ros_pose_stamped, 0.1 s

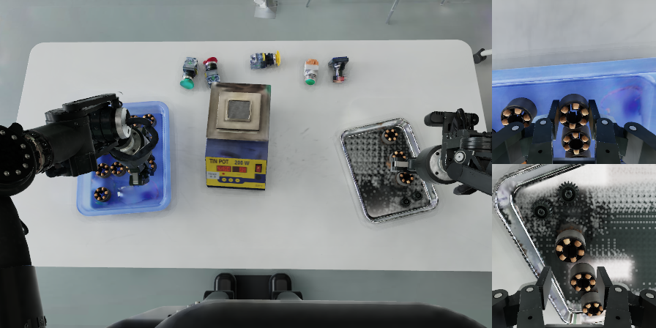R 365 -348 53, 23 -2 -97, 6 100 0, 48. L 371 262 24, 1 0 -100, -100 -2 -1, 34. Camera 135 1 859, 28 3 -96, 2 -100 -3
right_pose: {position: {x: 0.3655, y: -0.3478, z: 0.0533}, orientation: {x: 0.029, y: 0.993, z: -0.005, w: 0.116}}
right_gripper: {position: 0.0484}
left_pose: {position: {x: 0.3706, y: 0.2618, z: 0.0238}, orientation: {x: -0.715, y: 0.699, z: -0.002, w: 0.002}}
left_gripper: {position: 0.0342}

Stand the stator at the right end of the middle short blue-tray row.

right_pose: {position: {x: 0.3625, y: -0.3510, z: 0.0522}, orientation: {x: 0.031, y: 0.993, z: -0.007, w: 0.111}}
right_gripper: {position: 0.0487}
left_pose: {position: {x: 0.3693, y: 0.2627, z: 0.0228}, orientation: {x: -0.716, y: 0.698, z: 0.000, w: 0.001}}
left_gripper: {position: 0.0223}
